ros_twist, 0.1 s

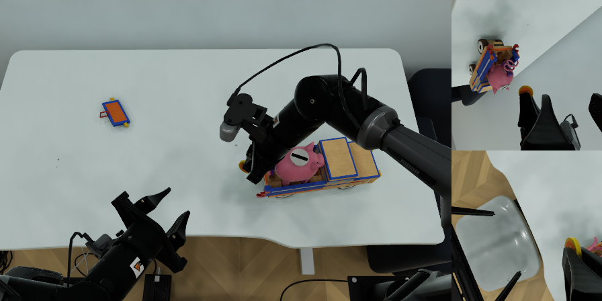R 236 -45 244, -10 37 -92, 88 -40 -26, 4. L 146 89 283, 73 -37 -58, 65 63 42, 44. Camera -3 6 854, 40 -1 -92, 0 -100 1

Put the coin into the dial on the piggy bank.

right_twist: {linear: {x: 0.050, y: -0.128, z: -0.023}, angular: {x: -0.39, y: -0.14, z: 0.15}}
right_gripper: {position: 0.000}
left_twist: {linear: {x: 0.000, y: 0.000, z: 0.000}, angular: {x: 0.00, y: 0.00, z: 0.00}}
left_gripper: {position: 0.044}
